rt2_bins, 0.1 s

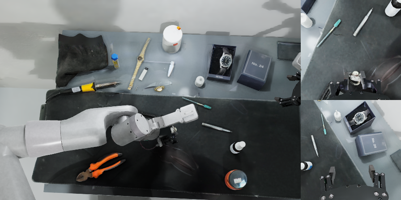R 460 -391 202, 29 50 -82, 86 -50 0, 71. L 353 -70 68, 19 -47 -86, -92 -39 1, 26. Camera 142 -10 1208, 26 1 -97, 4 -100 0

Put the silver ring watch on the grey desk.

0 128 128 128 128 128 128 0 138 133 130 127 128 123 201
